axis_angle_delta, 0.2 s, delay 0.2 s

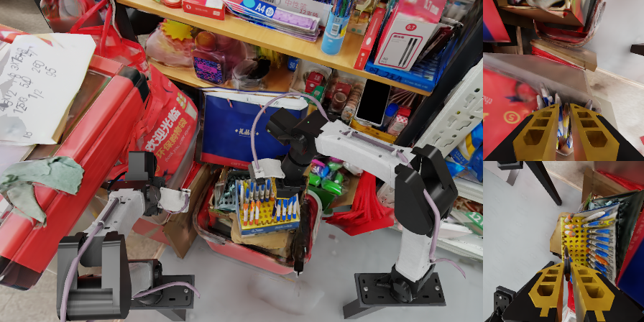R 225 -10 107, -23 31 -92, 97 16 -19, 8. L 246 315 36, 38 0 -93, -92 14 -37, 13. Camera -158 87 959, 49 0 -87, -1 -100 0

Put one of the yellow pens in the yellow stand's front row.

right position: -0.1 -0.1 -1.3; rotation: -0.70 0.72 0.00 2.2; gripper: 0.0
left position: -0.1 -0.2 -0.3; rotation: -0.81 0.58 0.12 1.0; gripper: 1.2
